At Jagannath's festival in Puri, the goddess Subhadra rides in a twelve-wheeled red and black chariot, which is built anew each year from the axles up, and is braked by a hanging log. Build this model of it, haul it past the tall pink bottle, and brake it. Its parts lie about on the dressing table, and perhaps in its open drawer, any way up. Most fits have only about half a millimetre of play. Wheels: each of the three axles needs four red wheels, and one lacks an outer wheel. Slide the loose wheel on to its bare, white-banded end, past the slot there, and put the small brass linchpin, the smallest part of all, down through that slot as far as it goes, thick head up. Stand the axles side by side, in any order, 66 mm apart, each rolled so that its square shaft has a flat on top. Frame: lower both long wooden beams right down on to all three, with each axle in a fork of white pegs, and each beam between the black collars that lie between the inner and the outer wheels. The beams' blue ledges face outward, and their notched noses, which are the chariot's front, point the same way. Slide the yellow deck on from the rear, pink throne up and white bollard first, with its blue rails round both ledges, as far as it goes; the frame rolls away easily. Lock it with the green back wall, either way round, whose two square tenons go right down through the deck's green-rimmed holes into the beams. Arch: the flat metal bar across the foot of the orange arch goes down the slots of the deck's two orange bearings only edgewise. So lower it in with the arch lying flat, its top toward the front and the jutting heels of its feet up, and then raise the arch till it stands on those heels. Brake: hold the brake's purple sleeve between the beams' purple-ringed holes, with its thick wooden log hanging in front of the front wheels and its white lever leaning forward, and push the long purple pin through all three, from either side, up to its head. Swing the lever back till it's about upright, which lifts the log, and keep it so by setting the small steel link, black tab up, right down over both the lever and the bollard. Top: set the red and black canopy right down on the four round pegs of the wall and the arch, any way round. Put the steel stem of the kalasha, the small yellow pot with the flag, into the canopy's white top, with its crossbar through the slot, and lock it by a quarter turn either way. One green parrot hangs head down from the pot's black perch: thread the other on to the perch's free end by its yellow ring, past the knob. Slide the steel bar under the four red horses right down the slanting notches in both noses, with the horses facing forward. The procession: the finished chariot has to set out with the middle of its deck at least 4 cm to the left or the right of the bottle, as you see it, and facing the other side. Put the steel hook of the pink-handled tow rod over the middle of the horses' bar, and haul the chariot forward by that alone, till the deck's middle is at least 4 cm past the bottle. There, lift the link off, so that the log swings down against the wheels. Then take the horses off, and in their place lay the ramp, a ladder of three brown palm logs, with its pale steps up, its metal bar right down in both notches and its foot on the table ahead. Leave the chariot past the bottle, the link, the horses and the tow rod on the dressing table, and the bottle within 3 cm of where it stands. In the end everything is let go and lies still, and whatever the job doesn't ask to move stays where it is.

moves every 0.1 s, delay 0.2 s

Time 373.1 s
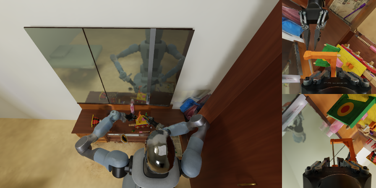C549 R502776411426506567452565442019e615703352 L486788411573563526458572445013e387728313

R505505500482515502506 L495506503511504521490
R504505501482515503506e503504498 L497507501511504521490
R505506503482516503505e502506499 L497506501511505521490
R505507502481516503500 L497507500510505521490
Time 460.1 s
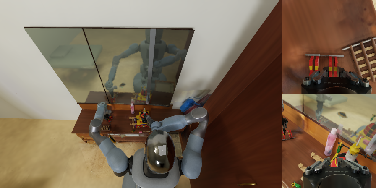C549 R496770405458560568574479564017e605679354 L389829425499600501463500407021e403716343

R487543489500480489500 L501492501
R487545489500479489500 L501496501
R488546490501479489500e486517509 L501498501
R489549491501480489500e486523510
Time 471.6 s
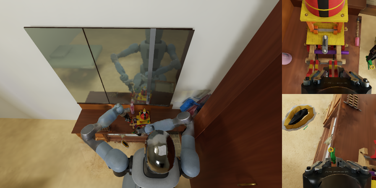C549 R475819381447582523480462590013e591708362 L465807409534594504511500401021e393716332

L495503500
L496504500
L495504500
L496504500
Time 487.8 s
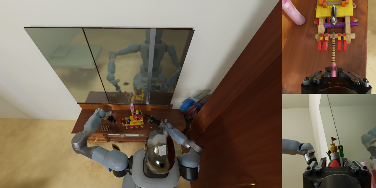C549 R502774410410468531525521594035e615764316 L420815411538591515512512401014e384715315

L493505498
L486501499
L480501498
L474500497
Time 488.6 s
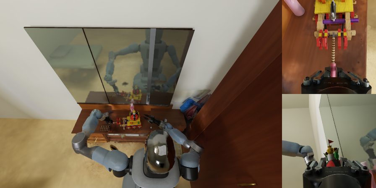C549 R502774410410468531525521594035e615764316 L409817410538591515511512401014e384715315

L473500498
L474500498e500506498
L477500498e500506498
L485500499
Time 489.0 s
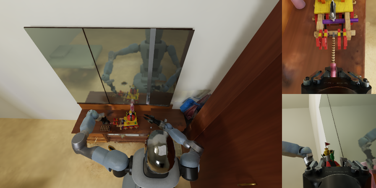C549 R502774410410468531525521594035e615764316 L399818408538591515511512401014e383715314

L488500499
L490499500
L490499499
L494500500
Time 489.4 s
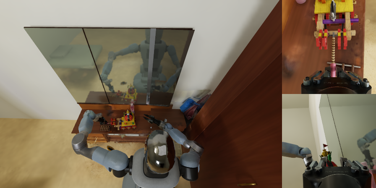C549 R502774410410468531525521594035e615764316 L393818408537591515512512401014e384717314

L495500500
L496499500
L494499499
L493499499
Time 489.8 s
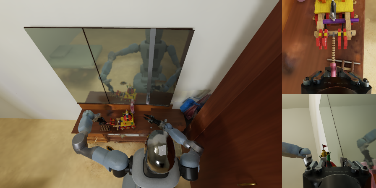C549 R502774410410468531525521594035e615764316 L390818407538591515512512401014e384717314

L493499500
L496499500
hold
hold
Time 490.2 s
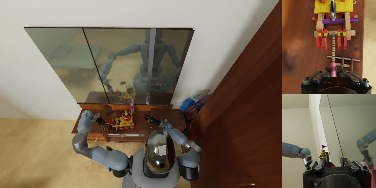C549 R502774410410468531525521594035e615764316 L388818407537591515512511401014e384717315

hold
hold
L502494501
L503490501
L497485501
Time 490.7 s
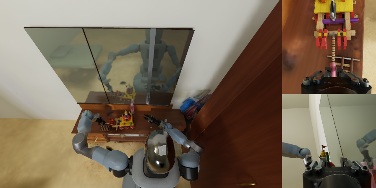C549 R502774410410468531525521594035e615764316 L388818407537592515512511401014e384717315

L490483500
L478486500
L469490499
L459495499
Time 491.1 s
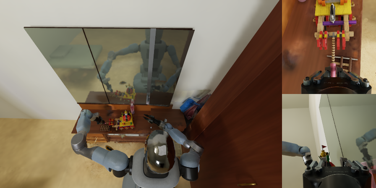C549 R502774410410468531525521594035e615764316 L385813406538592514511511401014e384716314

L455498500
L469500501500488496490
L485500502500479491490
L494508506500477492490
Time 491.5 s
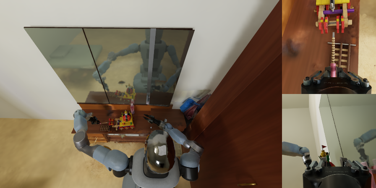C549 R502774410410468531525521594035e615764316 L371811405539591516514511402014e386717318

L496515512499476495490
L502525522499476499490
L505532530499476502490
L509531529499482503490
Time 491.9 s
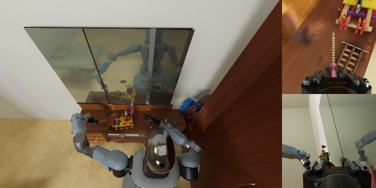C549 R502774410410468531525521594035e615764316 L368815410538587530548509412014e385720317

L510526525499486503490
L505519520500489502490
L504516515500491502490
L501514509500494501490
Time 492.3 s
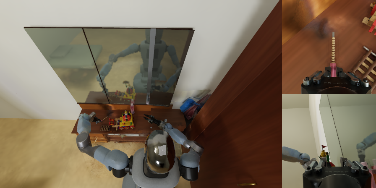C549 R502774410410468531525521594035e615764316 L369826421526589537568510428014e388724319

L502513503
L500509501
L498506500
L499502501
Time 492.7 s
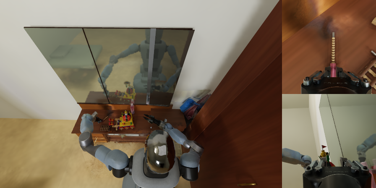C549 R502774410410468531525521594035e615764316 L370832424522590538573511432014e390727322

hold
hold
hold
L500500501500500500514
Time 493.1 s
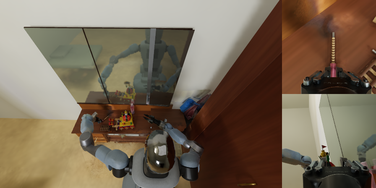C549 R502774410410468531525521594035e615764316 L370833424522590538573511432014e391728322

L500500501500500500511
L500500500500500500508
hold
hold
hold
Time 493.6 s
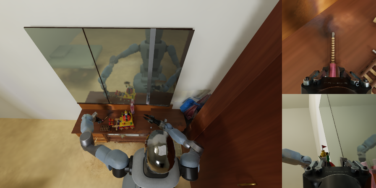C549 R502774410410468531525521594035e615764316 L370833424522590539573511433024e390727322

hold
L497486494
L494471488
L506461493496501501500
L526461501492502501500
L546461512490504501500
